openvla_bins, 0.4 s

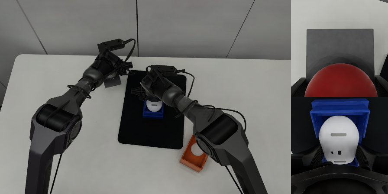R 35 0 1006, 5 20 98, -99 -9 6, 58. L -134 -91 1010, -11 7 99, 96 -25 13, 62. Camera 952, 0 -44 -90

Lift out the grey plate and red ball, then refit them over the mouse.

129 131 132 144 128 127 116 128 128 128 128 128 128 121
